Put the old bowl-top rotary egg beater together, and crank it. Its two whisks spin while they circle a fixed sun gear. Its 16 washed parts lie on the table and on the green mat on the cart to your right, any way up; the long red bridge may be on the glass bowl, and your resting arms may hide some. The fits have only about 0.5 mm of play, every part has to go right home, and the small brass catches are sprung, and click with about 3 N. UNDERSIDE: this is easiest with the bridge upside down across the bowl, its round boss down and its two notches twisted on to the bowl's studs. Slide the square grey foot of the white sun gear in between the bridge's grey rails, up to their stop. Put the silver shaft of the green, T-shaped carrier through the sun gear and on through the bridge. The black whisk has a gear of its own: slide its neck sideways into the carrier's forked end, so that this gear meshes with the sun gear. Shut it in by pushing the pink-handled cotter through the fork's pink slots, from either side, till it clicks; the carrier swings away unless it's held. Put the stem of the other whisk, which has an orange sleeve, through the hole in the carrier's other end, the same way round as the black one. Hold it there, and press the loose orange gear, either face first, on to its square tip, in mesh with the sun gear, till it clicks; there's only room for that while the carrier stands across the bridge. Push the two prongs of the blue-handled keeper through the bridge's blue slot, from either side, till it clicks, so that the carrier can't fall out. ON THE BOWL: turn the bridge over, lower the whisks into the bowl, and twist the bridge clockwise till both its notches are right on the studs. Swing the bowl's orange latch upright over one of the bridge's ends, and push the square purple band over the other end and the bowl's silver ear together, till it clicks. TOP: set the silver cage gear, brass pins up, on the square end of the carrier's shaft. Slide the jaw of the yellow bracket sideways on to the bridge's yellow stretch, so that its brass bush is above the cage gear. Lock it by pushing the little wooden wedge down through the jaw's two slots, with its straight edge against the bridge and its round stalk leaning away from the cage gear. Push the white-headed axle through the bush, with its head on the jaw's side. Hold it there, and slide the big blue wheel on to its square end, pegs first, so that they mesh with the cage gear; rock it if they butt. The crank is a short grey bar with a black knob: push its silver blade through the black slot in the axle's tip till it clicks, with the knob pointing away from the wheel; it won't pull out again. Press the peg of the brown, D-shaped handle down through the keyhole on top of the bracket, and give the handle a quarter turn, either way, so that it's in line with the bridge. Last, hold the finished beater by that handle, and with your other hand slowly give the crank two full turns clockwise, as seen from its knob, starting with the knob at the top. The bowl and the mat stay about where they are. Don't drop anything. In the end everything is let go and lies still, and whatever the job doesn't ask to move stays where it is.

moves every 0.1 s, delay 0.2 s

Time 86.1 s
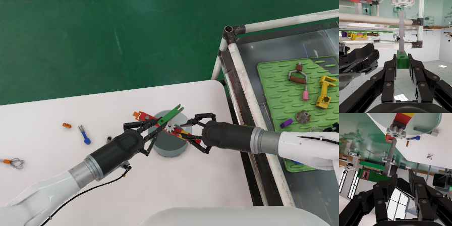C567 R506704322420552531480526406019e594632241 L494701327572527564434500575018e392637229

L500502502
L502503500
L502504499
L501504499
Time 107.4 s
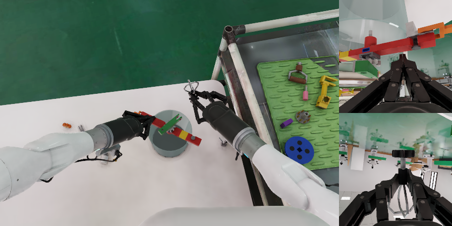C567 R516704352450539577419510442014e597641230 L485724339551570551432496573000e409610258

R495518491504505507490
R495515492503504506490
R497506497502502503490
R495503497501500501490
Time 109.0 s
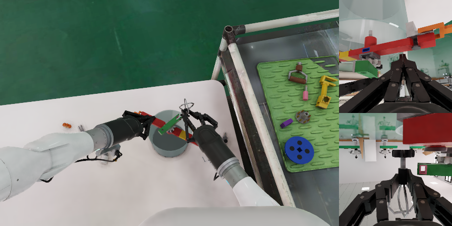C567 R512718344453527584413499451014e586654225 L485724339551570551432496573000e409610258

hold
hold
hold
hold
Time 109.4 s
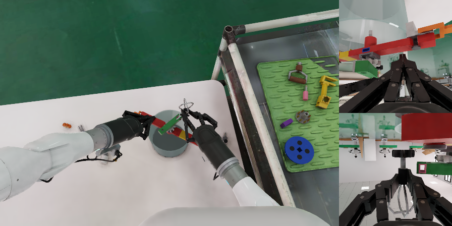C567 R511717344452526584413499451014e586654225 L485724339551570551432496573000e409610258

L500502500
L500504500
L501505501
L501504501e506500503
L501505500
L499505501
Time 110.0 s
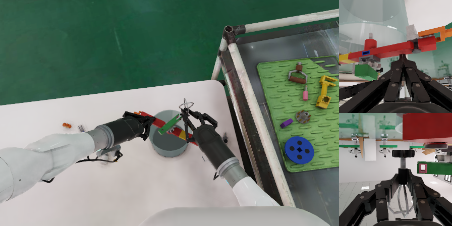C567 R511717344453526584413499451014e586654225 L485726339551570550433496574000e410612258

L499503501
L499503499
L498503499
L498503498
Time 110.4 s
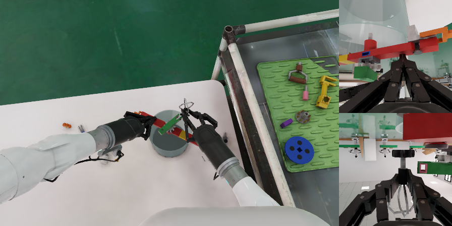C567 R512717344453526584413499451014e586654225 L485727340551569551432497573000e411612258

L498503498
L498503498
L498503499
L498503499
R498497500 L498502498e504496503
R497495499 L498502498e504496503
R496497497 L498502499
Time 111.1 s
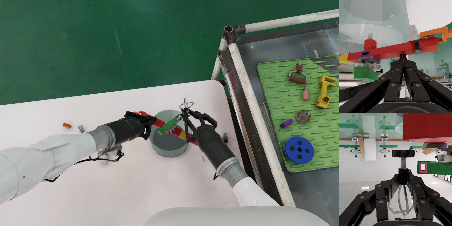C567 R511717344453526584413500451014e586654224 L486727340552569551433496574000e411612259

R496501495 L498502499
R495502494 L498502499
R494501494 L498502499
R496501496 L498502499
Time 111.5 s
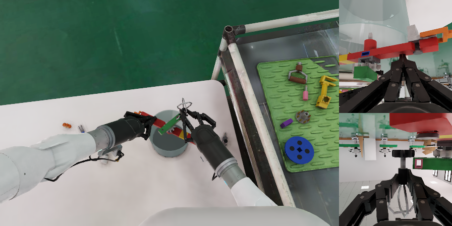C567 R510716343453526584413500451014e586655223 L486727340552569551432497573000e412611259

R497501498 L498502499
L498502499
L498502499
L498502499
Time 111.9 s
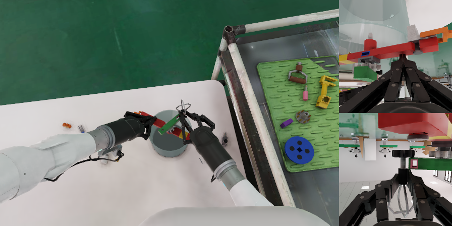C567 R509716342453526584413500451014e586655222 L486727340552569551432497573000e412611259

L498502499
L498502499
L498502499
L498502499
L498502499
L498502499e505496503
R499500499 L498502499e505496503
R498500498500499501490 L498502499
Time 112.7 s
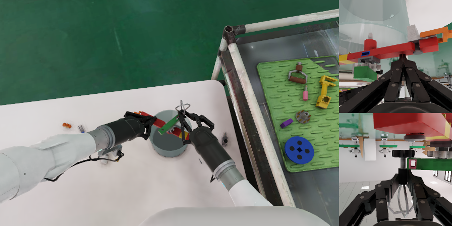C567 R509716342453526584413499451014e586656222 L486727340552569551432497573000e412611259

R497500498 L498502499
R498499499 L498502499
R498499499 L498502499
R497500497 L498502499
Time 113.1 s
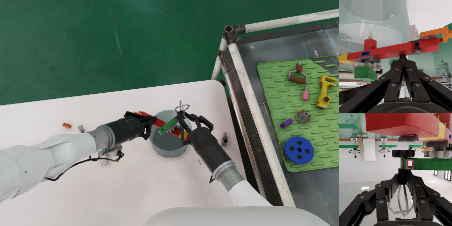C567 R508716341452526584413498450014e586655222 L486727340552569551432497573000e413610260

R496500495 L498502499
R495500496 L498502499
R496500497 L498502499
R497500497 L498502499
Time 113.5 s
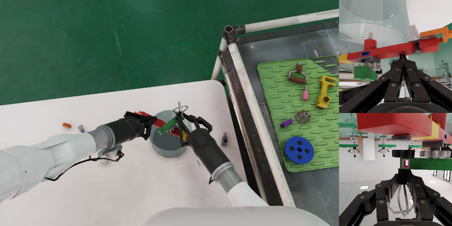C567 R506716340452526584413499450014e586656221 L486727340552569551432497573000e413610260

R497500497 L498502499
R497500497 L498502499
R497500497 L498502499
R496500497 L498502499
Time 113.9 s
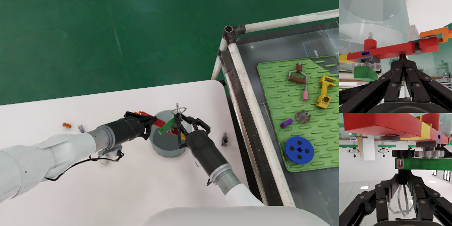C567 R505716339452526584413499450014e585657220 L486727340552569551432497573000e413610260

R497500499 L498502499
L498502499
L498502499
L498502499
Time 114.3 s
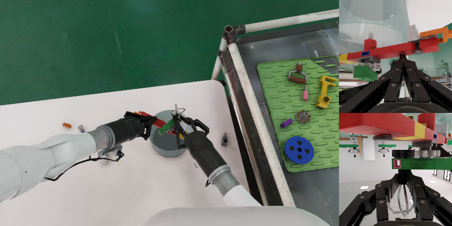C567 R504716338452526584413499450014e585658219 L486727340552569551432497573000e413610260

L498502499
L498502499
L498502499
L498502499
R500500499500500500514 L498502499e505496503
R500500499500500500512 L498502499e505496503
R500500499500500500510 L498502499
L498502499
L498502499
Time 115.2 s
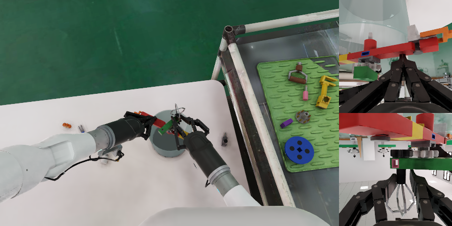C567 R504716338452526584413499450024e585658219 L486727340552569551432497573000e414610260

L498502499
L498502499
L498502499
L498502499
R503498496 L498498499
R505497492 L498495499
R507499491 L498494499
R505501494 L497494502
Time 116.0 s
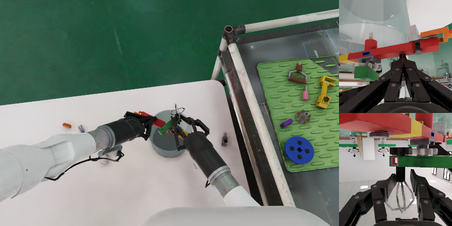C567 R504715337451525584413499450025e586658218 L486727339552569550432497573000e414609260

R504500495 L498492504
R504499495 L500490505
R505499494 L500488506
R505499494 L501488506
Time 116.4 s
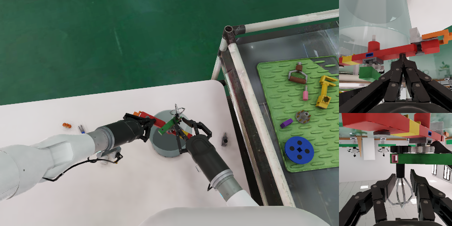C567 R506714334452526584413498450025e588657215 L485726338551570550432497574000e413607260

R504500494 L500489505
R503501496 L500492505
R502501499 L500492506
L500493505
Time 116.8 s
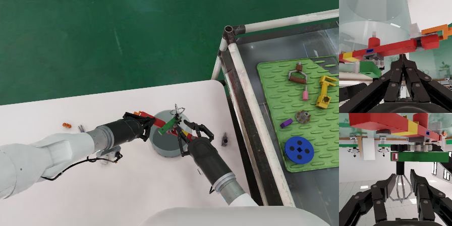C567 R507714332452526584413498450025e589657214 L485724338551570550432497574000e413606260

L500494505
L500494505
L501494505
L501496504
L501498502
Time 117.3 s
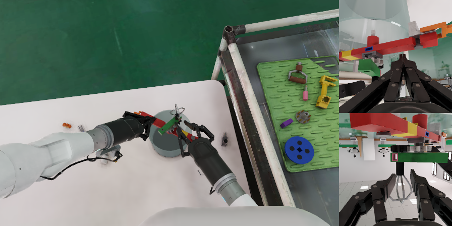C567 R507714332452526584413498450025e590657213 L485724339551570550432497574000e413606260

L500498501
hold
hold
hold
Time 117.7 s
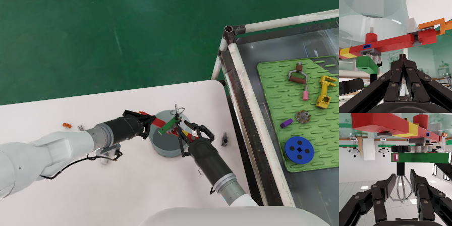C567 R507714332452526584413498450025e590657213 L485723339551570550432497573000e413605260

hold
R507495489501499499500 Le505496503
R514491479502499498500 Le505496503
R521488487505497492500
R523484502508496487500
R521475517511495484500
R516472523510495485500
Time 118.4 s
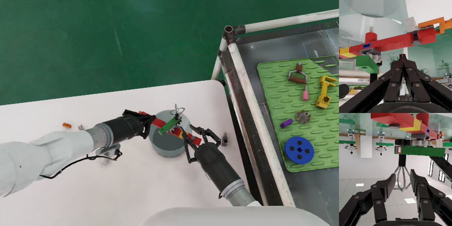C567 R514709329451525583416511447025e597653211 L485722339551570550432496574000e414605261

R509469529510495485500
R503469531510494484500
R494473530508493485500
R490476529506492485500
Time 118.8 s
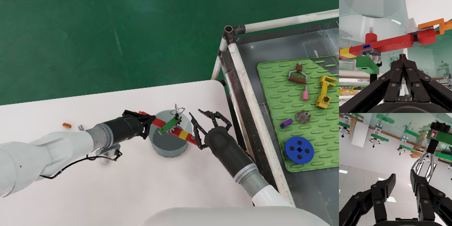C567 R518698339450524583426537444025e601647216 L485723339551570550432497573000e414604261

R491480525505491484500
R495482523504491483500
R505488519503493482500
R511490516503493482500
